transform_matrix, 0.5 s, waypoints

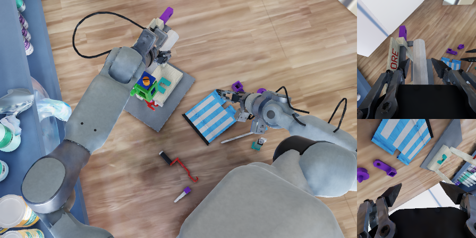R 303 -423 187, 67 -10 -74, 58 68 44, 97. L 535 -314 391, 20 -61 -76, -98 -16 -14, 58. Camera 116 44 1433, 19 -20 -96, -72 -69 0
right matrix: -0.458 0.585 0.670 0.303 0.724 0.682 -0.101 -0.423 -0.516 0.439 -0.736 0.187; gripper: 0.097
left matrix: 0.036 -0.978 0.205 0.535 -0.773 -0.157 -0.614 -0.314 0.633 -0.136 -0.762 0.391; gripper: 0.058

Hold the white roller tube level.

right matrix: -0.160 0.925 0.344 0.316 0.917 0.268 -0.295 -0.429 -0.365 0.268 -0.892 0.113; gripper: 0.098
left matrix: 0.037 -0.978 0.204 0.535 -0.773 -0.157 -0.615 -0.314 0.633 -0.136 -0.762 0.391
